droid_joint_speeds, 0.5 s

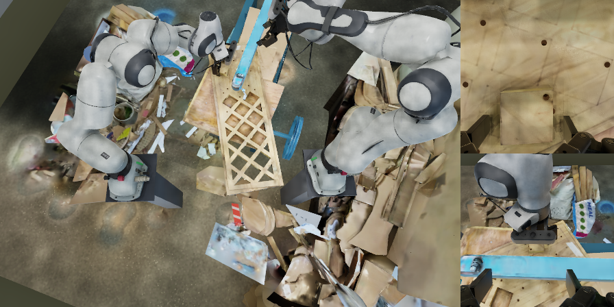R joints 63 -18 -35 -139 33 150 -69, 473 -158 344, 22 60 -77, 94 -33 1, 88. L joints -34 45 -6 -92 -2 139 74, 537 18 31, -4 -11 -99, -94 35 0, 88. Camera -299 -22 1222, 29 0 -96, -2 -100 -1

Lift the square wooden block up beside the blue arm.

[0.00, 0.00, 0.00, 0.00, 0.00, 0.00, 0.00, 0.00, 0.55, -0.05, -0.43, -0.17, -0.45, 0.11, 0.59, 0.00]
